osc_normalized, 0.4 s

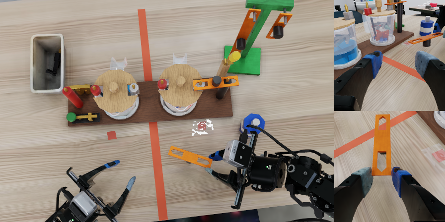R 190 -122 57, 30 78 -55, 87 -46 -16, 21. L 198 67 83, 59 -80 7, -80 -59 -5, 40. Camera 132 -15 817, 24 -4 -97, -15 -99 0

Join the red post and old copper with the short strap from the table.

[0.030, 0.148, 0.067, 0.172, 0.572, -0.326, 1.00, 0.008, 0.001, 0.001, 0.017, -0.004, -0.002, 0.16]
